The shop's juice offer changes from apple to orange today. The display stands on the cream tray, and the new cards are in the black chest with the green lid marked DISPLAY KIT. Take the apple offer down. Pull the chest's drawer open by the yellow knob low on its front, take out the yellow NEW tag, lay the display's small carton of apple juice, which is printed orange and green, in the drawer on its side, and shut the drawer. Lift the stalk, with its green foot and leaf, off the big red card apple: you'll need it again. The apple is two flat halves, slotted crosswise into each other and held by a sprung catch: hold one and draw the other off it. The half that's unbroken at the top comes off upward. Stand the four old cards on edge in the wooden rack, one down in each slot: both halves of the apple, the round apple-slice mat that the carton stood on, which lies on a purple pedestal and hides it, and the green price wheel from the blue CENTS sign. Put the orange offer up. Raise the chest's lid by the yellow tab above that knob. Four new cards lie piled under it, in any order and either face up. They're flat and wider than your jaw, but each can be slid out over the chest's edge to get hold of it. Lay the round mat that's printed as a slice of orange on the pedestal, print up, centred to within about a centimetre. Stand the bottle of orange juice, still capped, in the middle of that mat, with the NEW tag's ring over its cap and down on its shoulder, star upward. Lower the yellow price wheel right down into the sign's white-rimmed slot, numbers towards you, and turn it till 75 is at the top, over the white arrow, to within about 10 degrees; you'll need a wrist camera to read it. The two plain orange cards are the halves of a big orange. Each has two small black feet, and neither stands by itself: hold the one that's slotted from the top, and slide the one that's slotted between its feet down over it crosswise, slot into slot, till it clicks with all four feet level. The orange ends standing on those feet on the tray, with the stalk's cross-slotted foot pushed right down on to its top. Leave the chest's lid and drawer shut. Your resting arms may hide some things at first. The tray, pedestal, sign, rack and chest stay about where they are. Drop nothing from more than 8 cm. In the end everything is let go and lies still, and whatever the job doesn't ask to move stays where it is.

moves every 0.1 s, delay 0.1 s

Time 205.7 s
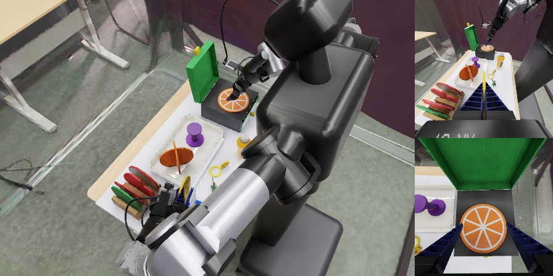C556 R525758482453585525548500588103e617683481 L478727354530534589595499469006e486642284

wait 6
L501503499499501500495
L502506498
L500511499
L500516499
L499525500
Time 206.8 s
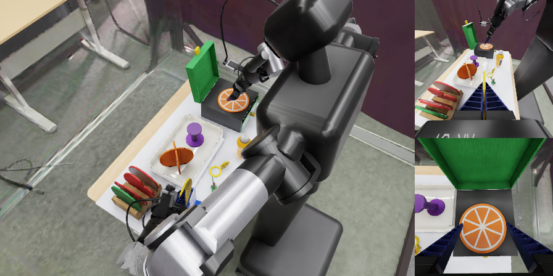C556 R526758482453585525548500588103e617683481 L479730354531535589594499467006e485645285

L499532500
L499534499
L499531498
L499521499
L499517499
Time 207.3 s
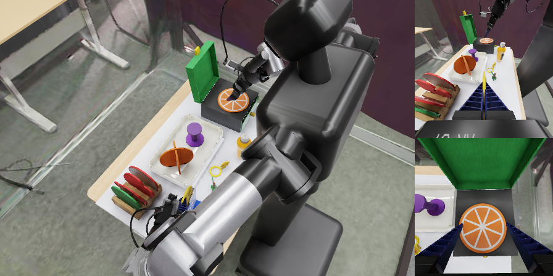C556 R526758482453585525548500588103e617683481 L479745354531534589594499467006e483658288

L499516500
L499515500
L498512499
L499509499
L499506500
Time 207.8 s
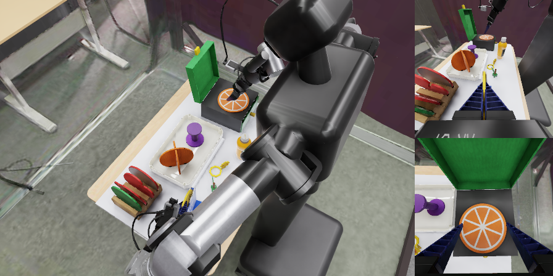C556 R526758482453585525548500588103e617683481 L479753354531535589594499467006e483665290

L499506500
L499506500
L499506500
L499506500
L499505500
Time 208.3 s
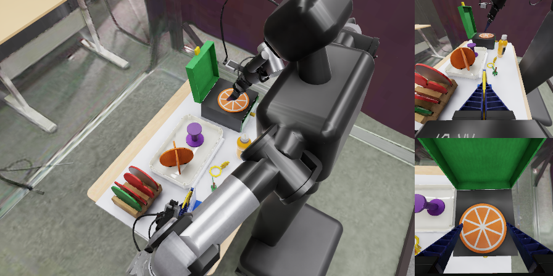C556 R526758482453585525548500588103e617683481 L479756354531535589594499467006e483669291

L499502500
hold
hold
hold
R487505505497500494477 L499500501500500500517
R475511510494500488477 L499500501500500500517
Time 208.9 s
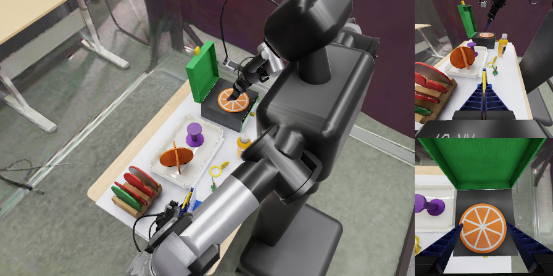C556 R525759482455586524548500588097e615684481 L479757353531535589595499467007e483670292

R476504513498500493488 L499500501500500500512
R480505511498501493500 L495494487
R478510509495501489500 L491489474
R477505512496501492500 L491492473
R490508508498501497500 L495485495497495501508
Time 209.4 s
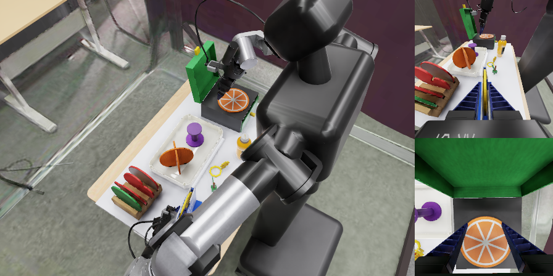C556 R514764486471594516548500588080e596687484 L477754348531534589594499467021e484667291

R500514503 L498475512494490501508
R502512500 L502476515496492500505
R504505498 L502485524496493500500
R505501498 L498492532493490502500
R506500498 L499490531495492501500
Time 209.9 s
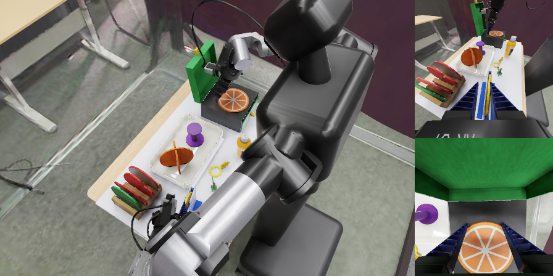C556 R514768487473595515549500587080e593689483 L474747353516545588599499483029e485652285

R508499497 L500492531494493500500
R511499494 L495495534492492501500
R512499494 L498494534494493502500
R512499495 L497494532492494501500
R512499495 L496494533490494499500
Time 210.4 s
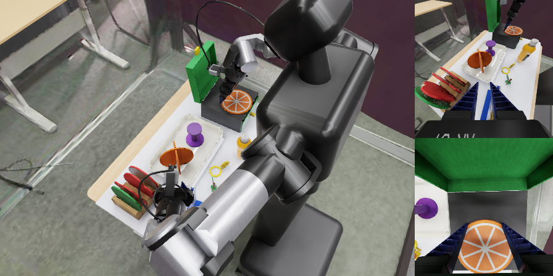C556 R518768484473595515549500587080e597688483 L472745369502557582600500498030e485644285

R512500495 L495491534492495500500
R508500497 L499495520496498500500
R510500496 L501497507
R514499493
R511500495
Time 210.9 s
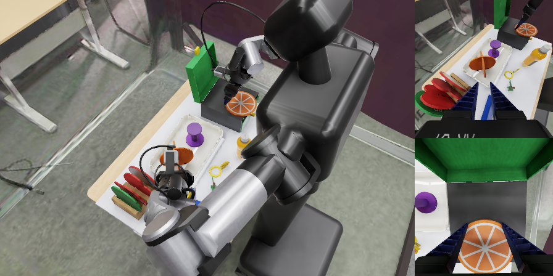C556 R524768481473595515549500587080e602688483 L471743379497564577600500504030e484644286

R503494499
R498489502
R496488502
R497490502
R497491502
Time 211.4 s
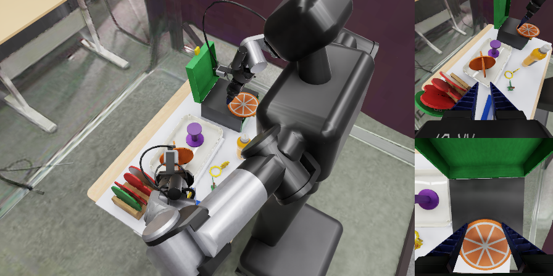C556 R525765481473595515549500587080e603687483 L471743379497564576600500504030e484644286

R497491503
R497491502
R498491502e499501499
R498494502e499502499
R499497501
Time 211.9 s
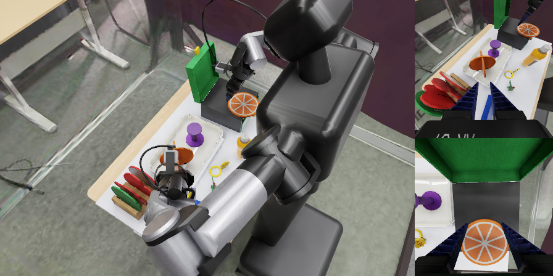C556 R524761481473595515549500587080e603686484 L471743379497564576600500504030e484644286

hold
hold
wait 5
R501501497498504506460
R502501494494508512460
R506501492493509514463
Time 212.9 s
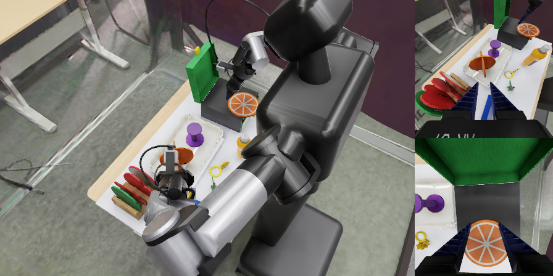C556 R524761480465593513553508584046e609686482 L471743379497564576600500504030e484644286

R506499493493509515482
R508499492493509514493
R509498494493510514500
R510498492492510514500
R512498492492510513500
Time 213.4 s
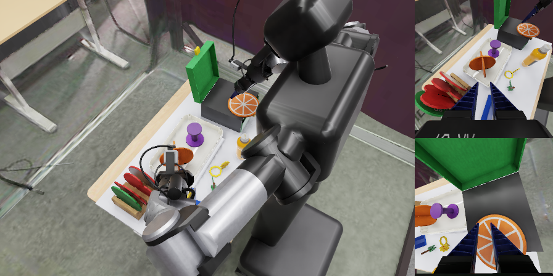C556 R527760476443581510561534571028e629684473 L471743379497564576600500504030e484644286

R512498492492510514500
R514499492492510514500
R517500492492510513500
R518500492492511513500
R520500492492511513500
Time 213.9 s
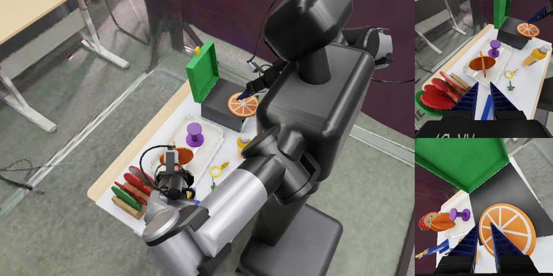C556 R533758471425565511559560553028e644681459 L471743379497564576600500504030e484644286

R522500491492511512500
R523501491492512512500
R523501489492512512500
R525502489492512512500
R525501488492512512500
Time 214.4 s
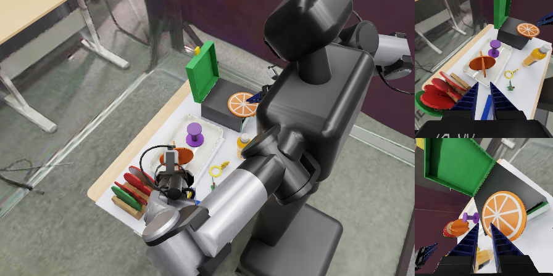C556 R543756467414546520550580532028e653677446 L471743379497564576600500504030e484644286

R525504489492511511500
R525504489492511511500
R523508491492512511500
R521512492491512511500
R512509495495506507500e496510497
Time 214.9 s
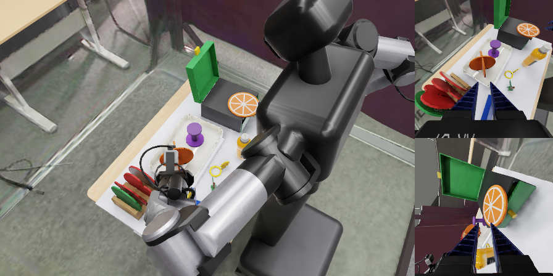C556 R554757463411532533537592512028e654677439 L471743379497564576600500504030e484644286

R507510497496505506500
R506511499495507508500
R507513498495507507500
R503508499497503503500
R501506499498503503500
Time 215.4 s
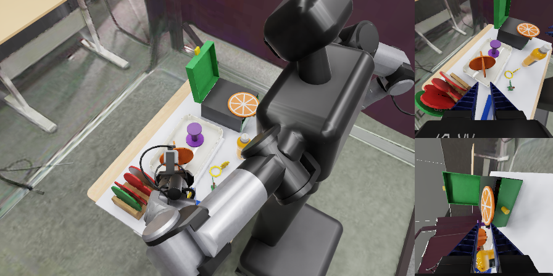C556 R558762462412524541526597500028e651685436 L471743379497564576600500504030e484644286

R500506501498504504500
R500508500497503504500
R500507501497503504500
R500508500497503504500
R500507500497504504500
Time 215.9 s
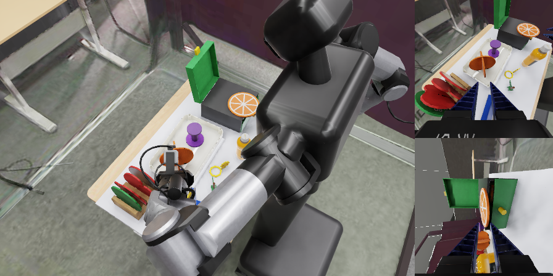C556 R558765463413519546518598493028e648689434 L471743379497564576600500504030e484644286

R500505500499502502500
R500502499
hold
hold
hold
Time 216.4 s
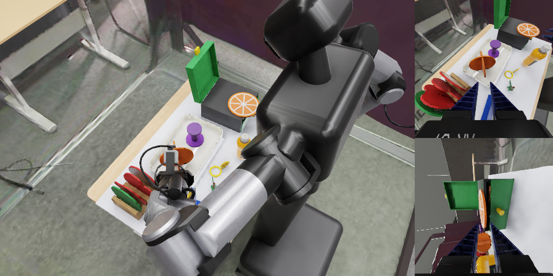C556 R558766462414518547516598492028e646692433 L471743379497564576600500504030e484644286

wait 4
R488502505
R478504510
R482501510500501501500
R487501508
R487503508
R487502509
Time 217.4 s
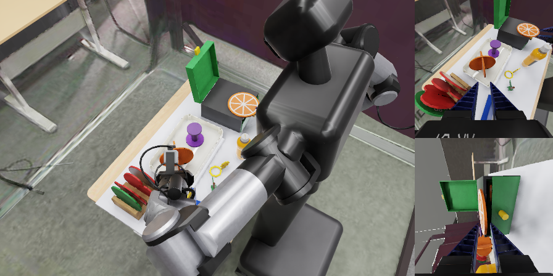C556 R550768466414518547515598491028e644694434 L471743379497564576600500504030e484644286

R493491505500500499471
R498479502500500499471
R501484501500500501486
R502497500500500500494
R501500500500500499494
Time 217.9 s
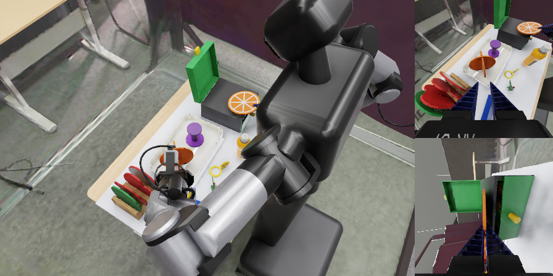C556 R548763468414518547515598492006e645693435 L471743379497564576600500504030e484644286

R500500500500500499494
hold
hold
hold
R501493501
R501486501
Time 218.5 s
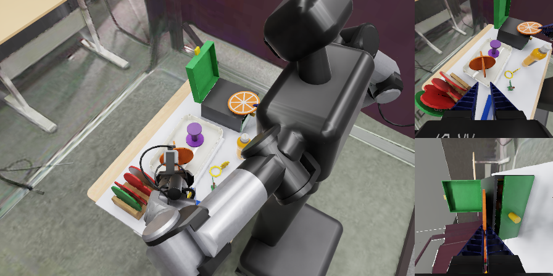C556 R548763467414518547516598492006e645692435 L471743379497564576600500504030e484644286

R487487493500497501494
R473493486500494500494
R467496483500492500494
R467495483500492500494
R466495483500492500494
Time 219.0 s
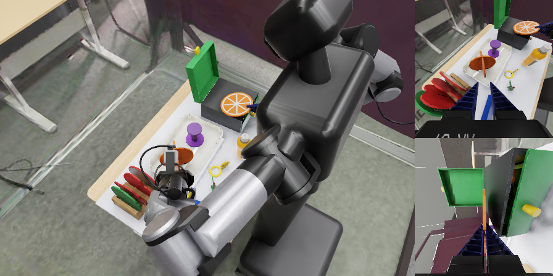C556 R537759461410520538519598493006e644693436 L471743379497564576600500504030e484644286

R466495483500493501494
R467495483500493500494
R467495483499492500494
R467494484499492500494
R467496483500492500494
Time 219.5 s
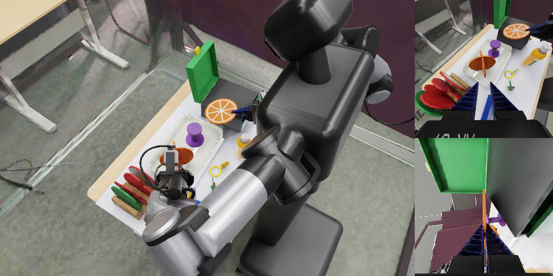C556 R520758453406522525521598495006e638698439 L471743379497564576600500504030e484644286

R467495483500492500494
R467495483500492500494
R467494484500493500494
R469495484500493500494
R473496486500494501494
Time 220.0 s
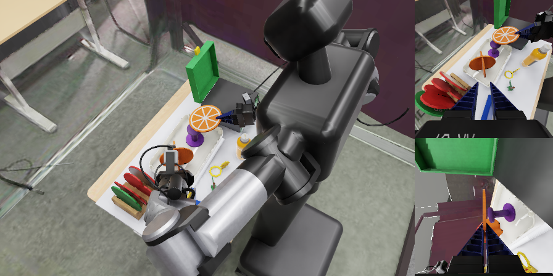C556 R505757445404523513523597497006e631704442 L471743379497564576600500504030e484644286

R479497490500495500494
R485503492499496500494
R488505494
R491508495500498500494
R492506496
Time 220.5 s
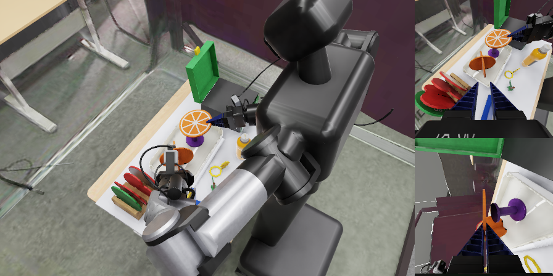C556 R496758441403523506523597498006e623707445 L471743379497564576600500504030e484644286

R495505498
R499506499
R500506500
R499506500
R499506500
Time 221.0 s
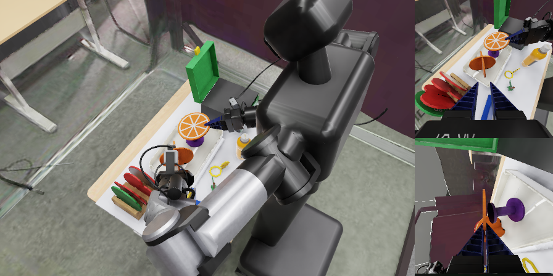C556 R495761440403523505523597498006e620708446 L471743379497564576600500504030e484644286

R499504499
R500502499
hold
hold
hold
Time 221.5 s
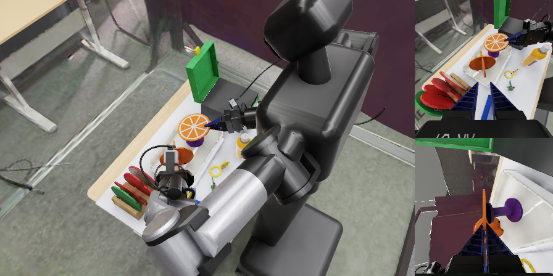C556 R495763440403523505523597498006e619709446 L471743379497564576600500504030e484645286

R499506500500499500522 L512509501497501499500
R499512500500499500522 L525518502493502497500
R500516500501500499516 L532521503493502495500
R501511500 L520513502496502497500
R500504499 L521513502496501498500
L526518502495500498500
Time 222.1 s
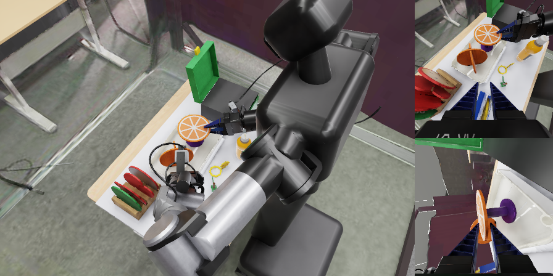C556 R495768440403523505523597499027e617709447 L481751379502572569600496501030e484651286

L532520503495499497500
L521513502496500499500
R512500499 L521513502498499500500
R524500499 L524519500497496500500
R530501499 L531522498496495499500
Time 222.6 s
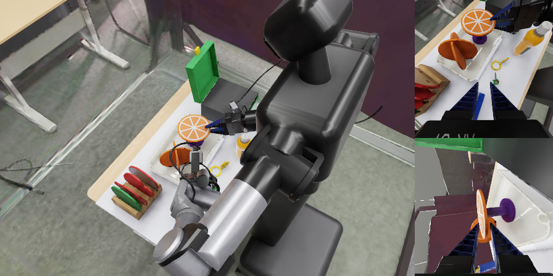C556 R500768440403523505523597499027e619708447 L494761380501578563600496504030e489665284

R519500499 L520514499497497500500
R514496498504498501540 L516518498497496501500
R514490498509497502540 L515526497497494503500
R517490498510497502540 L520531494496493501500
R511493499506499502523 L513521494497495500500
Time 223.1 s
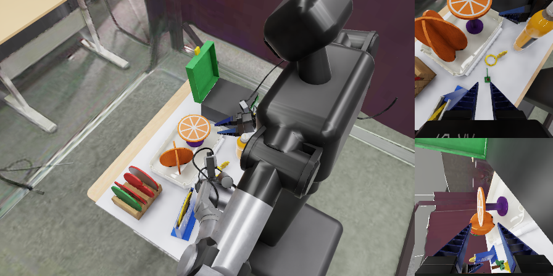C556 R508765439402521504521597508068e626705448 L503771379494581559599499511030e499679283

R513491497509498502510 L506508497
R518486494515496503500 L501502499
R520486492517495503500
R519487490517496502500
R518489490517496502500
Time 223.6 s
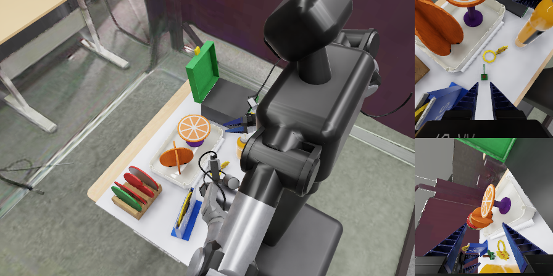C556 R516760436401516502516593534084e633700447 L505775378492582557599500514030e503683282

R517490489516496503500
R516491490517496503500
R517492490517496502500
R516493491516496502500
R516494490517496502500
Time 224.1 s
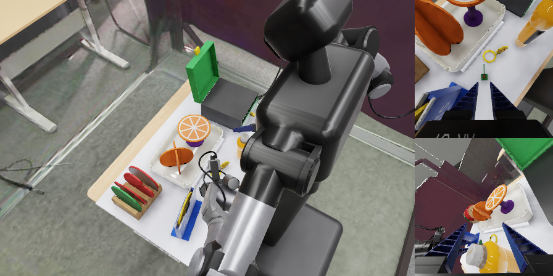C556 R524755429401512498508578563084e640696442 L505775378492582557599499514030e504683282

R516495490517496502500
R516495491517496501500
R516496492517496501500
R516497492517496500500
R516501494517495499500
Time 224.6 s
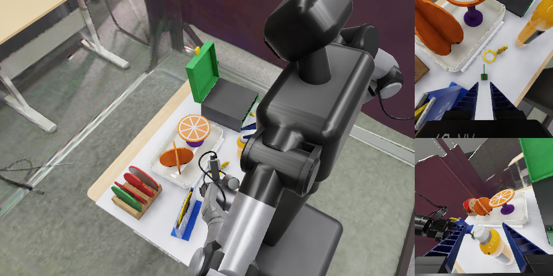C556 R532753424401511493500553585084e646691438 L505775378492582557599499515030e504683282

R516504496517495499500
R515509498517496498500
R515513498517496497500
R513516499515496497500
R511515501513497497500
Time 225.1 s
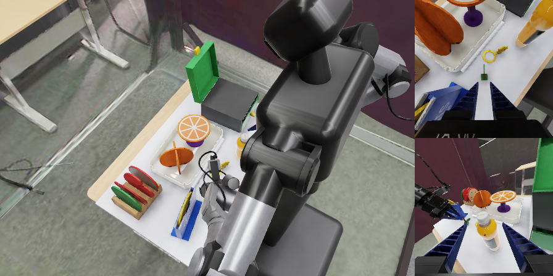C556 R540757421402517488492524597084e649687436 L505775378492582557599499515030e504683282

R509512501511498497500
R508510501508498497500
R506509501506498498500
R505508501505499499500
R505506500505499499500
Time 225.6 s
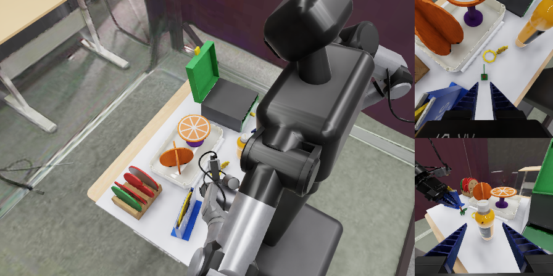C556 R544762421403523487489508599084e650687434 L505775378492582557599499515030e504683282

R505505500505499499500
R504506501505499498500
R504506501504499498500
R502503501
hold
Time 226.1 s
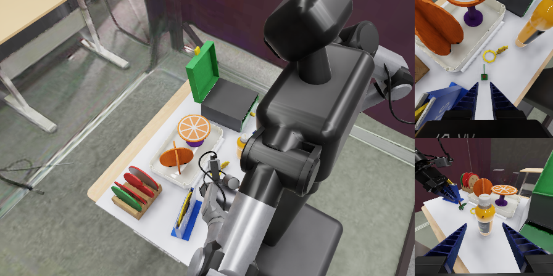C556 R546765421404526487487500599084e650687433 L505775378492582557599499515030e504684283

hold
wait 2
L499506504
L499511507
L499511507
L500508505500499500500
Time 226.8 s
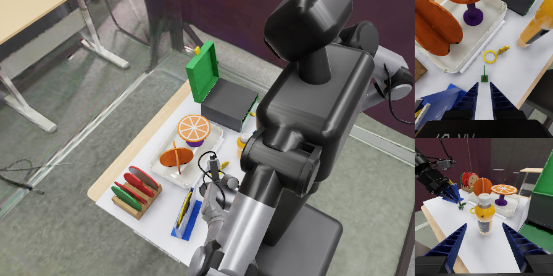C556 R546765422404526487487500599084e650687433 L505778379492582557599500515030e504686284

L500506504
L500505504
L499506504
L499506504
L500505504
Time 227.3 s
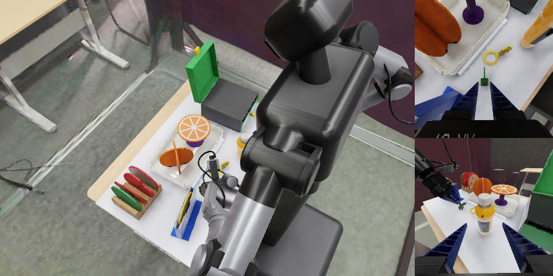C556 R546765422404526487487500599084e650687433 L504781381491582557599500516030e505689286

L500504504
L500502502500501500470
L500500501500501500470
L500500500500500500484
L500500500500500500492
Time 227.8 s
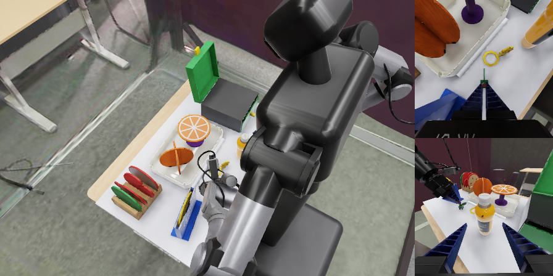C556 R546765422404526487487500599084e650687433 L504782382491582557599500516008e505690287

L500500500500500500492
L500500500500500500492
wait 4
L500488500
L500477500
L501471502
L501472501
L487469511
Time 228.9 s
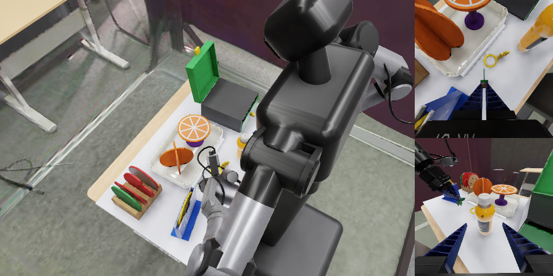C556 R546765422404526487487500599084e650687433 L504772382491582556599500516008e500686287

L473467522
L464463529502500501492
L466463528
L466463527
L466463528501500502492
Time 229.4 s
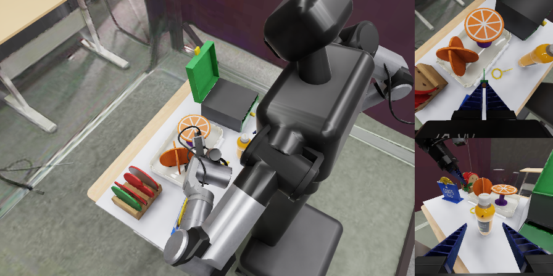C556 R546765422404526487487500599084e650687433 L491757393492582556598497517008e489681292

L464466528501498502492e479494521
L463468529e481496523
L469480524501499501492
L475491516500498502492
L482498510
